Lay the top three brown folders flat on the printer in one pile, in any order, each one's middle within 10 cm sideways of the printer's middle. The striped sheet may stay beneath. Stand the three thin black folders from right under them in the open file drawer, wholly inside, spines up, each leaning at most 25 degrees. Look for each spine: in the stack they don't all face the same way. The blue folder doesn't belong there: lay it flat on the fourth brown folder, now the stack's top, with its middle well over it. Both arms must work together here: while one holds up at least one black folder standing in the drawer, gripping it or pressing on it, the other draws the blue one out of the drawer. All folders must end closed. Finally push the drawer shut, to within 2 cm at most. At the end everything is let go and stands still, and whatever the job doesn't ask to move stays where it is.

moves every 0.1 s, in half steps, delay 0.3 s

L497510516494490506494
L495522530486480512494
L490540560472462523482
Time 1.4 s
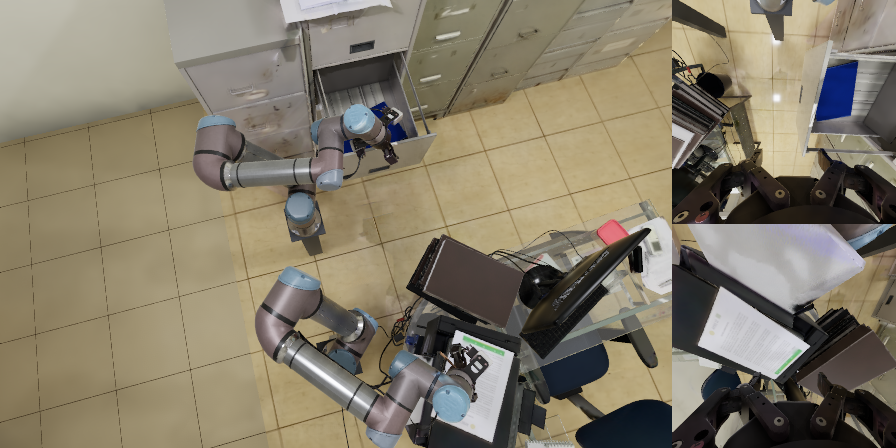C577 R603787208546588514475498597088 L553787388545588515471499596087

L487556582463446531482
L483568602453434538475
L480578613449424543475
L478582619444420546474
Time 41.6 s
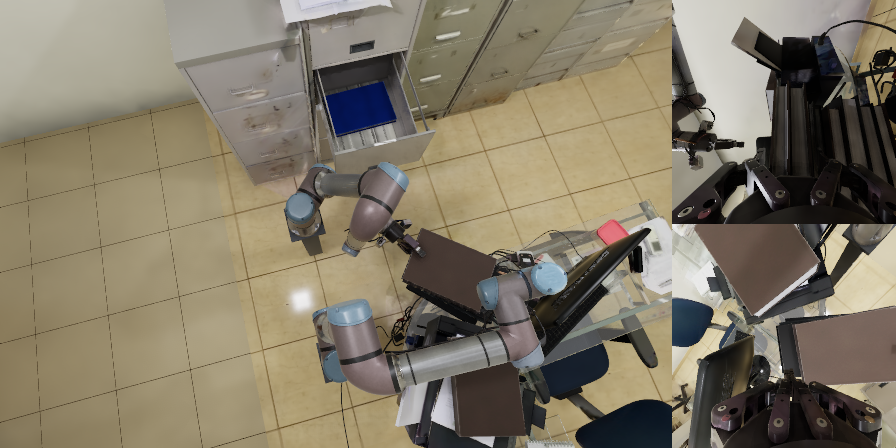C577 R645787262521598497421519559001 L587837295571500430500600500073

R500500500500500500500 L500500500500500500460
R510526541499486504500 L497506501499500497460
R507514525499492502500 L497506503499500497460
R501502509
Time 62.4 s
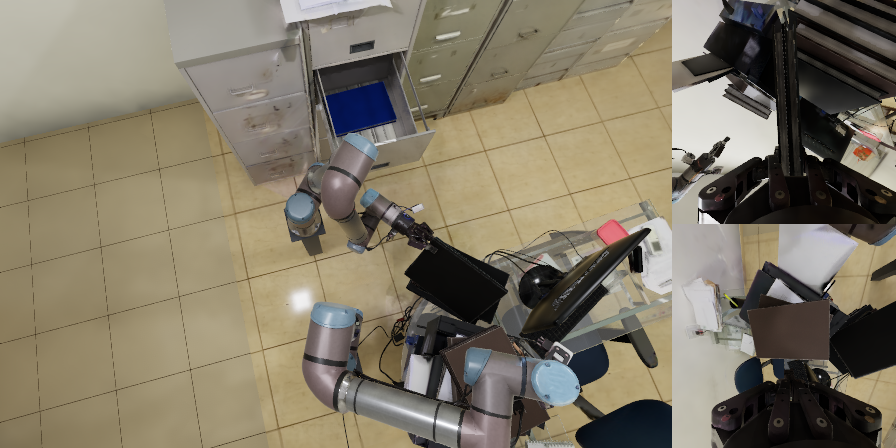C577 R629748204533593484474525593001 L593811300578495437556551565033

L442492436545500464514
L462498459528500477512
L479500479516500488511
L490500491508500494511
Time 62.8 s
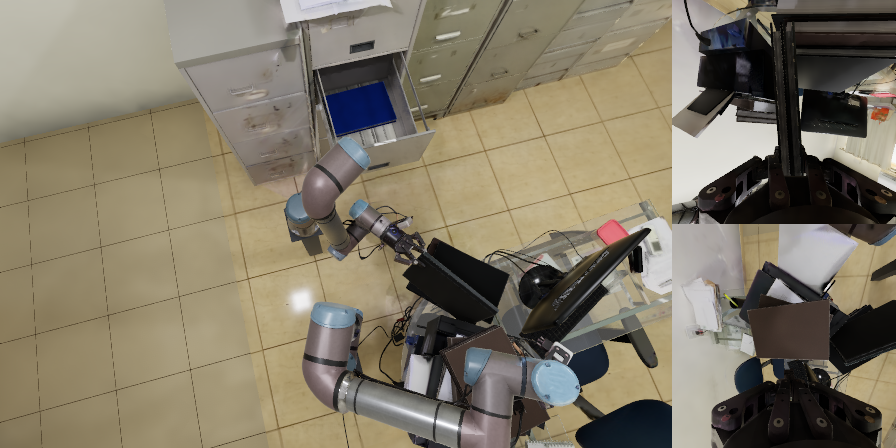C577 R629749204533593484474525593001 L582805286576493435565512575033

L497498497503500497508
L500496500
hold
hold
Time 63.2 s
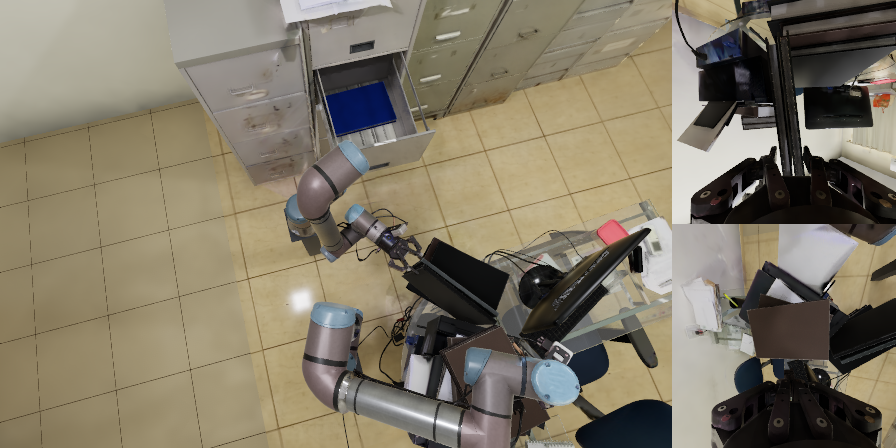C577 R629749204533593484474525593001 L578806283575494435566501576045

hold
hold
hold
hold
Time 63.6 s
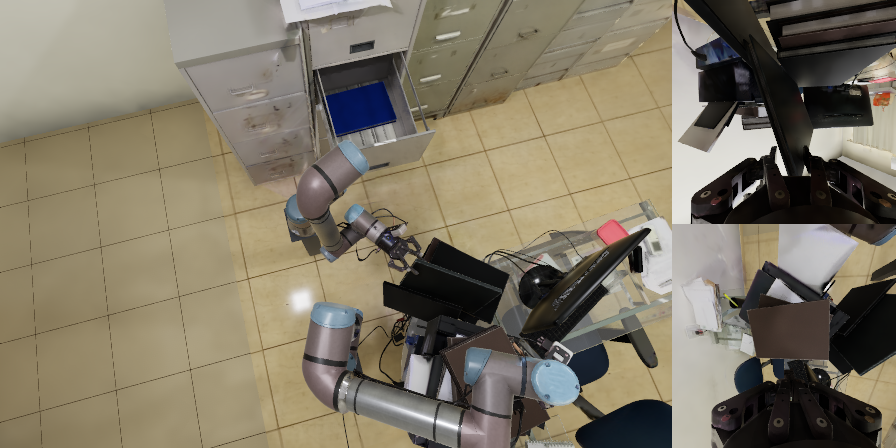C577 R629749204533593484474525593001 L578806282575493434566500575044

L499500502507500511500
L497500501515500519500
L495502503531500537500
L492504506545500551500
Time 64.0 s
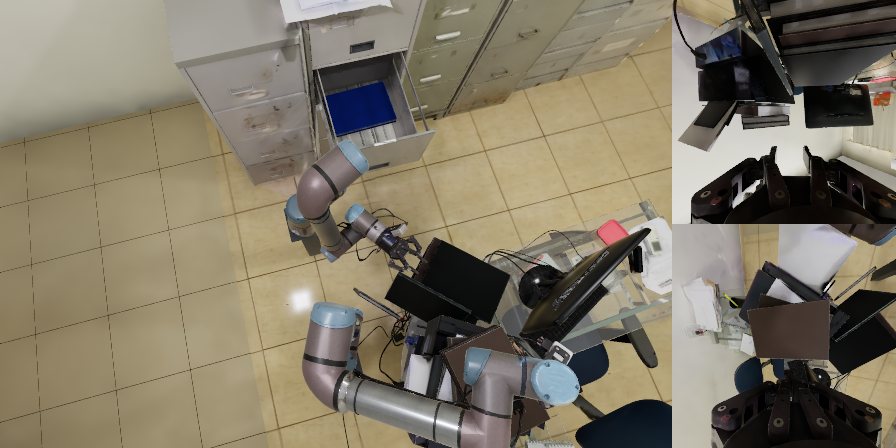C577 R629749204534593484474525593001 L578805283575493434566500575044

L492504506551500558500
L489504507547500552500
L488502511551500558500
L491502510557500566500
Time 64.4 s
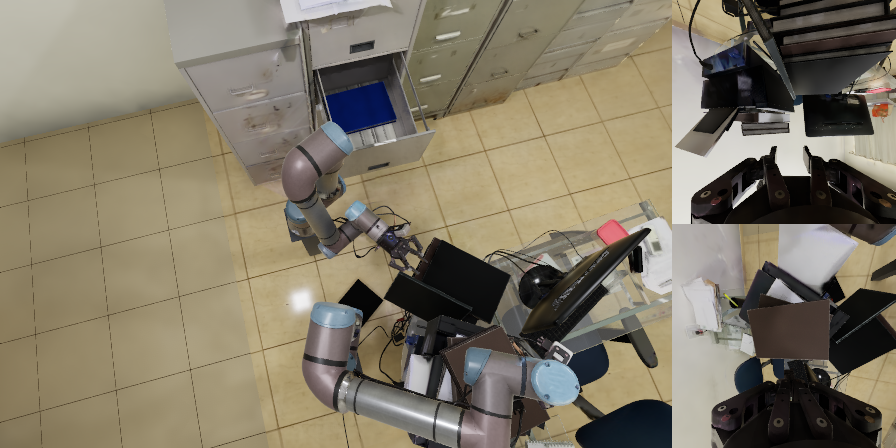C577 R629749204534593484474525593001 L578805282575509435566500575044

L496504507562500571500
L503506499568500578500
L508506494571500583500
L517506486571500583500
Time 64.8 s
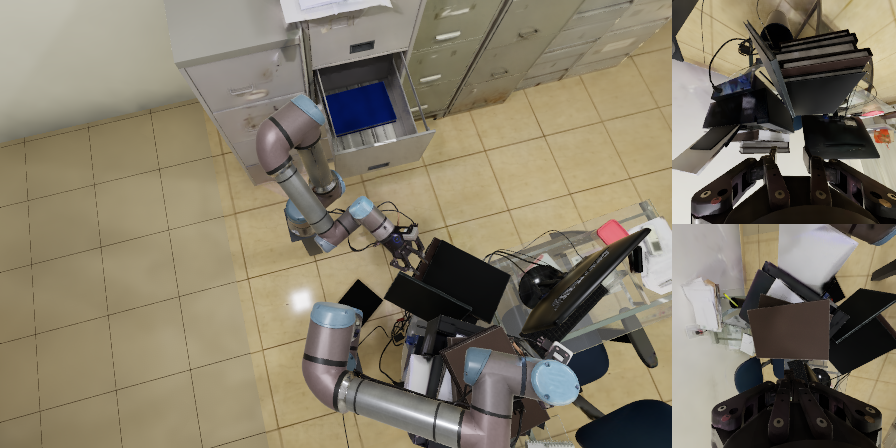C577 R629749204534593484474525593001 L578805282570538439566500575044

L523506480571500581500
L545510464563500574500
L563510446556500563500
L582512431546500554500
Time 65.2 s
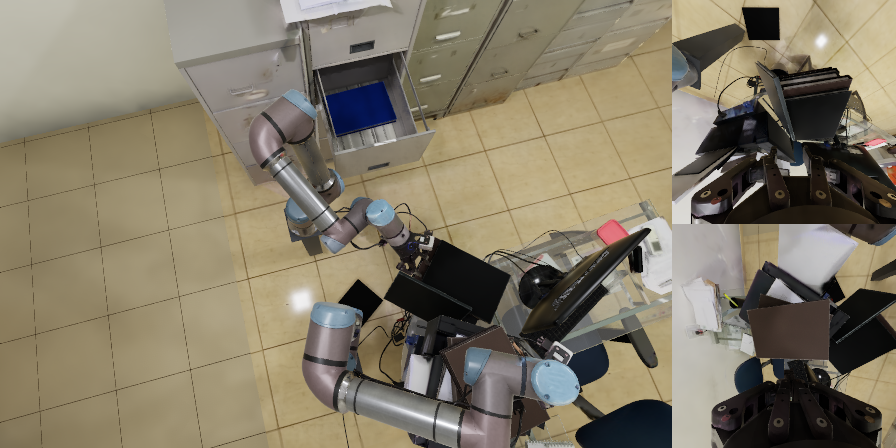C577 R629749204533593484474525593001 L580806281554570453566500575044

L594514418540500546500
L592514419532500537500
L586514424528500532500
L563512446520500523500
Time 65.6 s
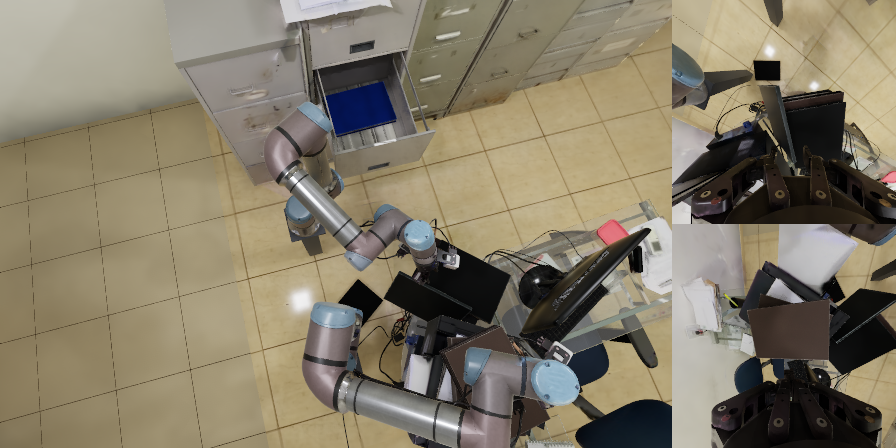C577 R629749204534593484474525593001 L587806275531591473565500576044

L540510464512500514500
L520508481508502509460
L509508490505502504460
L504506495503502503460
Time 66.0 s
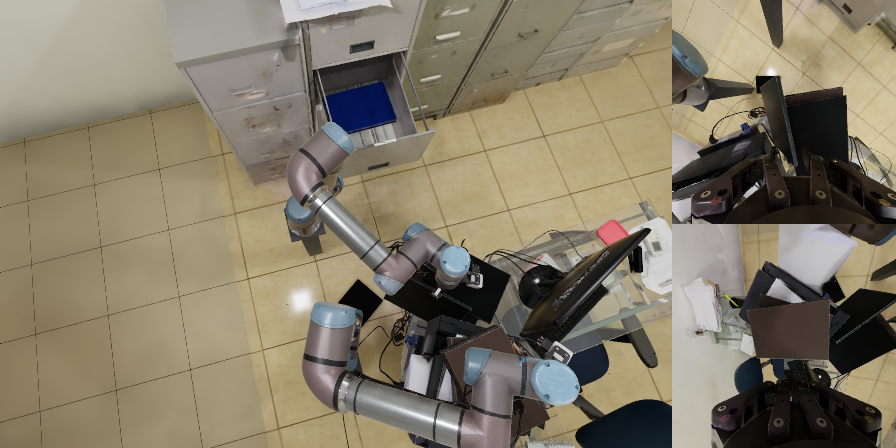C577 R629749204534593484474525593001 L597807266518597484565500576044

L501506498
L501506498502500501471
L500504500500500500486
L500502500500500500495
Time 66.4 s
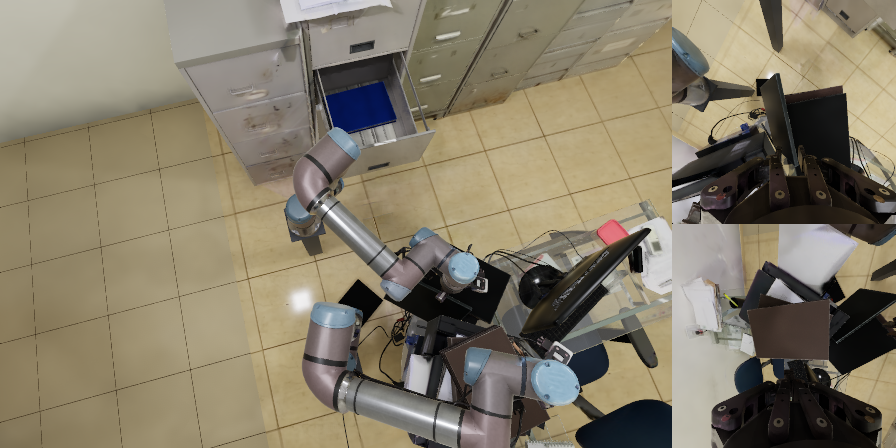C577 R629749204534593484474525593001 L599808265515598486565500576021

L500500500500500500495
hold
hold
hold
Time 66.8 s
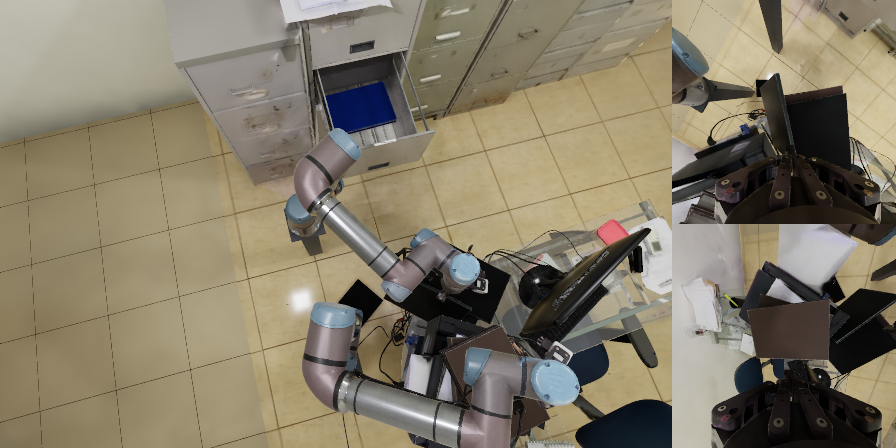C577 R629749204534593484474525593001 L599808265515598487566500576000

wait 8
L499524504493496508514
L500546508486494517507
L500582515476488530520
L500612521468484542520
L501630523462480549519
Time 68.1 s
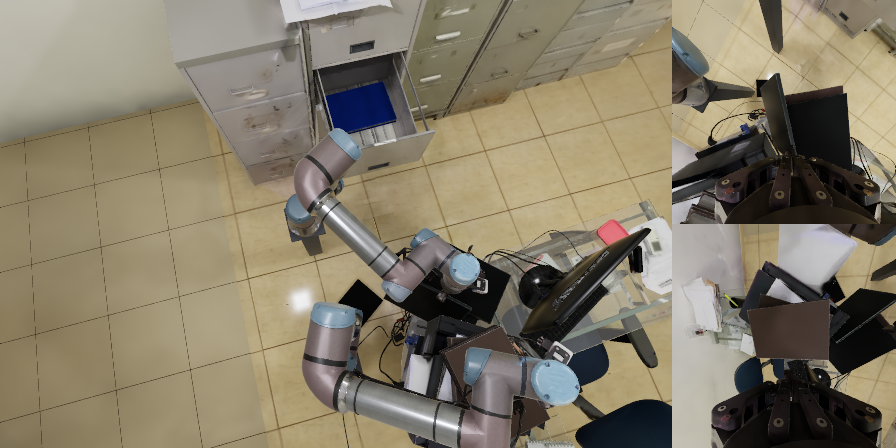C577 R629749204534593484474525593001 L599809265514598486565501576000

L502640528458478554524
L502632526461480551520
L501620523464482548519
L501586517475486534509
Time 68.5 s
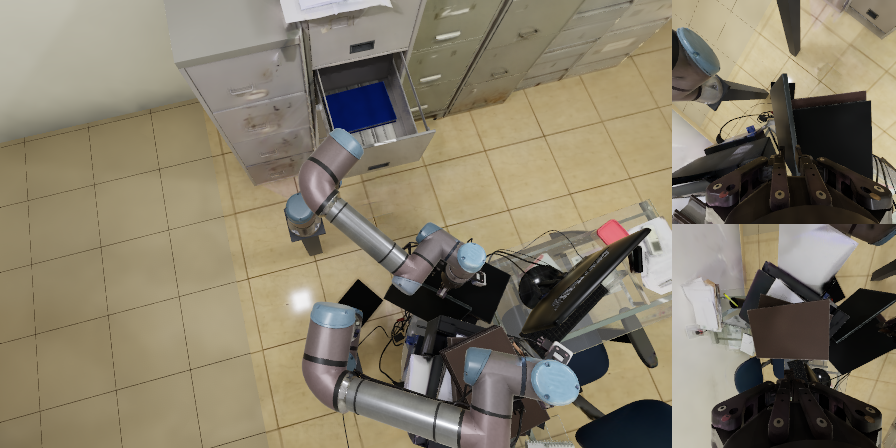C577 R629749204534593484474525593001 L599821266500597475559520578020

L500556513483492522508
L500532506490494512500
L501518504496498505500
L501510503
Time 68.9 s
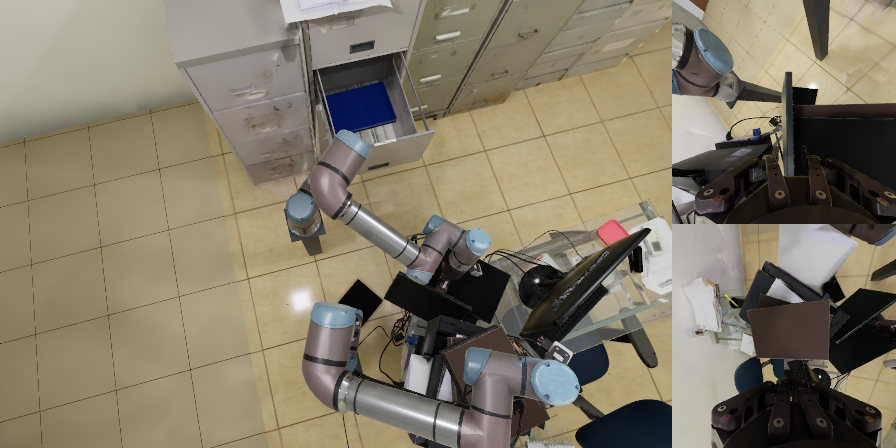C577 R629749204534593484474525593001 L599835269484591460547542578039

L501506503
L501504503
hold
hold
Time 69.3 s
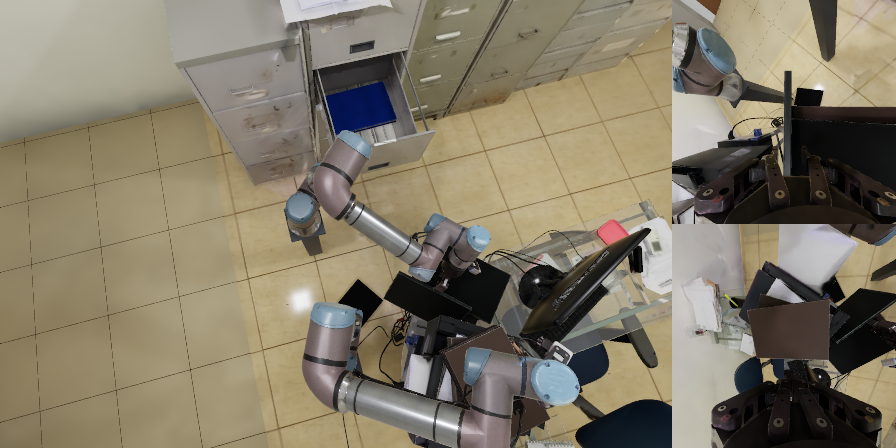C577 R629749204534593484474525593001 L599837270482589458545546577040

hold
hold
L495512490500500500490
L489526480500500500490
L489534476500500500488
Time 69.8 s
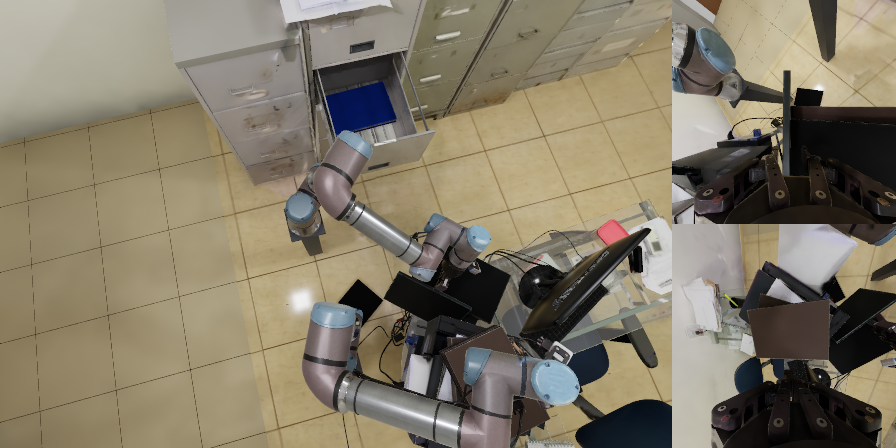C577 R629749204534593484474525593001 L599838270482589458544546577040

L487538473
L489534476
L490532478
L491530481
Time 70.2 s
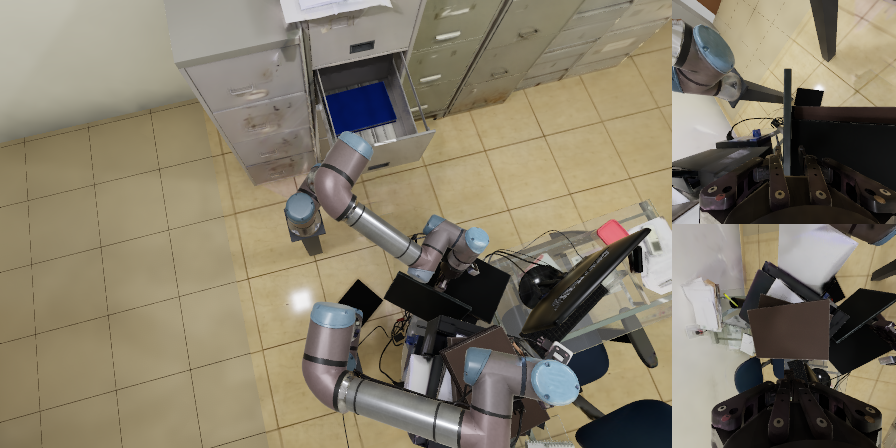C577 R629749204534593484474525593001 L598840268482589458544546577030

L493528481
L493526483
L493526483
L493520487
